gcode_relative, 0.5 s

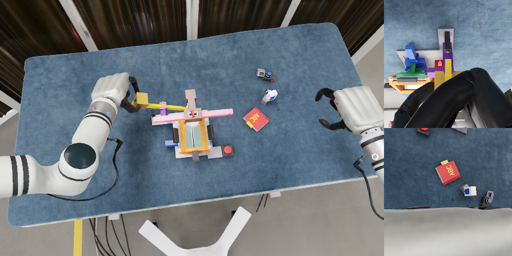R 370 -361 177, 31 47 -83, 92 9 39, 46, tips -20 92 116, -35 129 136, -30 86 77, -42 86 60, -61 81 54. L 479 115 152, 1 -58 -81, 100 -3 3, 35, tips 11 92 115, 33 121 142, 31 83 84, 45 84 67, 61 81 58. Camera 147 10 760, 35 -5 -93, -14 -99 0

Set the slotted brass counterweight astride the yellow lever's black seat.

T1 G91 G1 X0.0 Y0.0 Z0.0 A0.0 B0.0 C0.0 S53.3
T2 G91 G1 X0.3 Y4.6 Z-9.8 A0.0 B0.0 C0.0 S0.0
